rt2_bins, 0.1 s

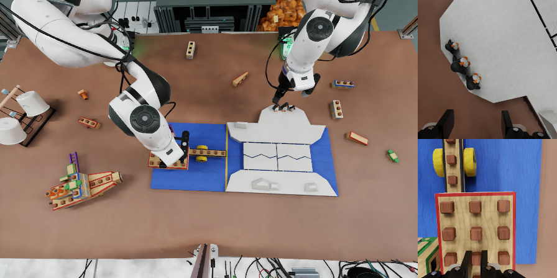R 622 -147 157, -2 -5 -100, 100 -4 -2, 14. L 363 316 173, 0 0 -100, 83 -55 0, 58. Camera 826 30 936, -33 -2 -94, 0 100 -2

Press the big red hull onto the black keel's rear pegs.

0 126 131 127 128 128 128 255 128 128 128 128 128 128 88
